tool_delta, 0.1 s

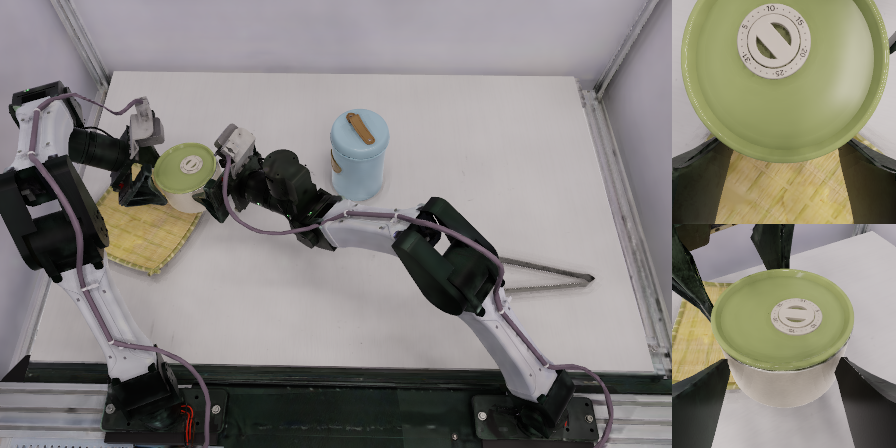R -229 800 556, -89 8 45, 46 0 89, 78. L -323 818 568, 78 61 16, 22 -2 -97, 76. Camera 945, 0 87 50, 100 0 0

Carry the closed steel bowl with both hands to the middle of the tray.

R509454539518504499497 L487511476502504495498
